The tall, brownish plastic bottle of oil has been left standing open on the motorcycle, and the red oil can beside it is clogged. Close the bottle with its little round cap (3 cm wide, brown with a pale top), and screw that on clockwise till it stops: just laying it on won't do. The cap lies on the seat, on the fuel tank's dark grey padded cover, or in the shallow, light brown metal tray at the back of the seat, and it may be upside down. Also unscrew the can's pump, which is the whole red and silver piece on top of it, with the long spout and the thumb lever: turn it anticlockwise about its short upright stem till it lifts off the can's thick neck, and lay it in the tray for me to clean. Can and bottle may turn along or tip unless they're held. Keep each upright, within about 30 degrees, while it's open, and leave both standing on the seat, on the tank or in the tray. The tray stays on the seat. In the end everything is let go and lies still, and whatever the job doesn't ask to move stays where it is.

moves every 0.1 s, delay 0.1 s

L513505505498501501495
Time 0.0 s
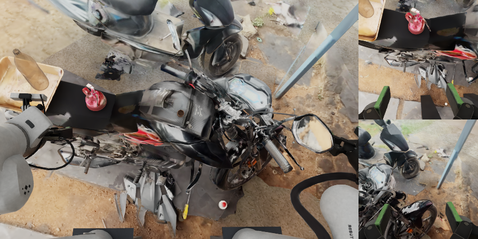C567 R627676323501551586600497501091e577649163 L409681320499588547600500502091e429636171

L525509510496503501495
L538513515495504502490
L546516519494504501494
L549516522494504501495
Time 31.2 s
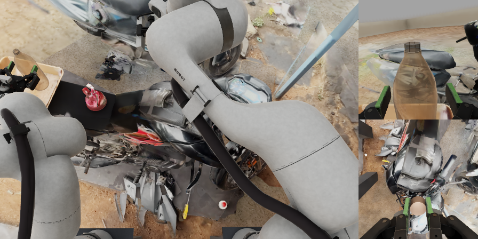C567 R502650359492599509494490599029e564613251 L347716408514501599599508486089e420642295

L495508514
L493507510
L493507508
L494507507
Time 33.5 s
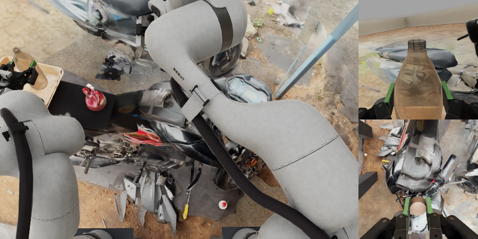C567 R502650359492599509494490599029e563613252 L345716412514503599599509486073e418643296

L504436488e501460464
L506449489503500498490e500466469
L508465489503500497490
L509476490503500497490
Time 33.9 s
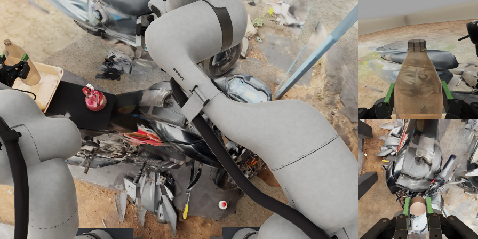C567 R502650359492599509494490599029e563613252 L343705411514504599598510486073e419637292

L509481492502500497490
L509480493503501497490
L508478494503501498490
L506477495503500498490
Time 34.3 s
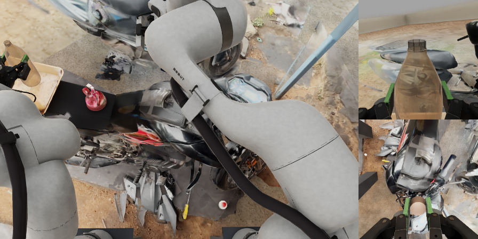C567 R502650359492599509494490599029e563613252 L344705410514505599599509486073e419636290

L504479497503500498490
L502485498
L500493500
hold
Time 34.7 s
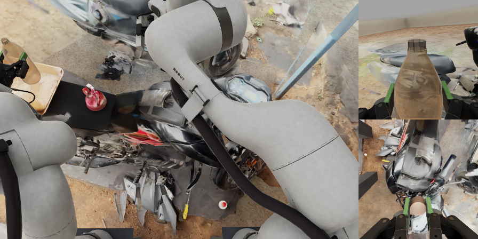C567 R502650359492599509494490599029e563613252 L346699409514502599599507486073e419632287

L498504502
L498505503
L498504503
L498503503
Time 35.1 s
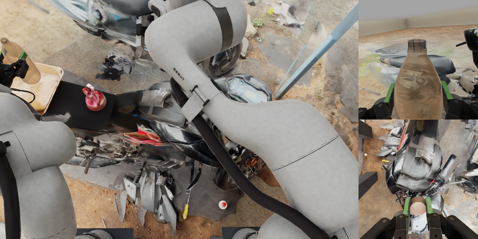C567 R502650359492599509494490599029e563613252 L346699409514502599599507486073e418632286

L497503502
L497503502
L497503502
L497503502
L497502502
L497501503
L498499503
L498499502
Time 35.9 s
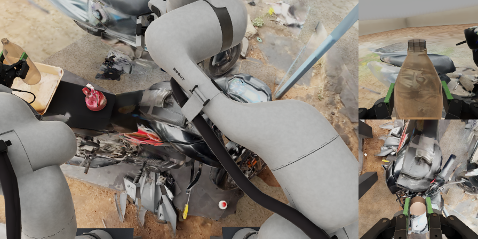C567 R502650359492599509494490599029e563613252 L346700409514502599599507486073e419632287

L499499501
hold
hold
hold
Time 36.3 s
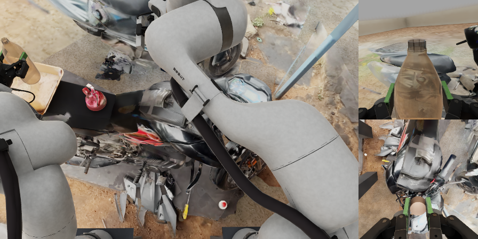C567 R502650359492599509494490599029e563613252 L345700409514502599599508486073e419633287

hold
L511491497501502500490
L522484494501504500490
L536478490500507500490
L547475486500509500490
L551473481500509499490
L553473476501509498490
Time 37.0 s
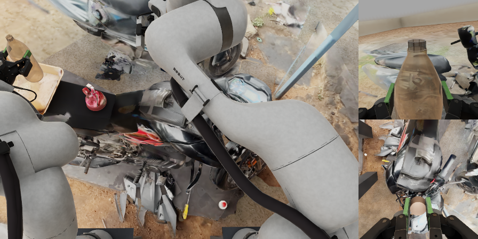C567 R502650359492599509494490599029e563613252 L352696410520503598597510480073e420631285

L554474473501509498490
L555475472501509498490
L556475472501509499490
L557476473501509499490
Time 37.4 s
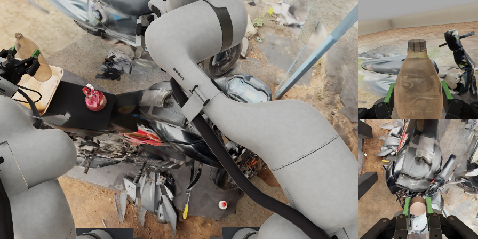C567 R502650359492599509494490599029e563613252 L365690407529503596595509470073e422625277

L557477473500509500490
L544482476501506500490
L544483476501507500490
L546485475501508500490
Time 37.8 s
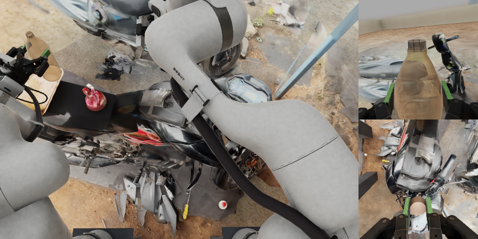C567 R502650359492599509494490599029e563613252 L378685403537504593592509463073e422619268

L552485474501509500490
L542487477501507500490
L545486477501507500490
L548487475501508500490
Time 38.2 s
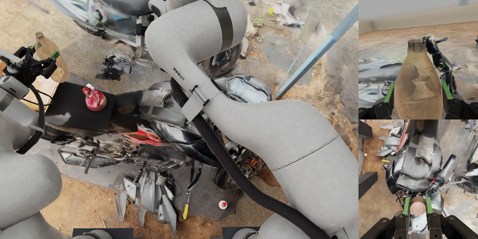C567 R502650359492599509494490599029e563613252 L388682400544504590589509456073e420616261

L554487474501510501490
L545488477502508500490
L547488476502508500490
L549489476502509500490
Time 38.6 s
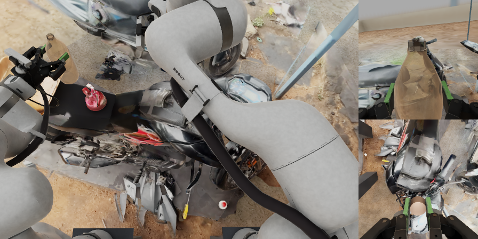C567 R502650359492599509494490599029e563613252 L399680397551505586586508449073e419614255

L556489474501510501490
L546489477502508501490
L547489476502508501490
L549489475502509501490
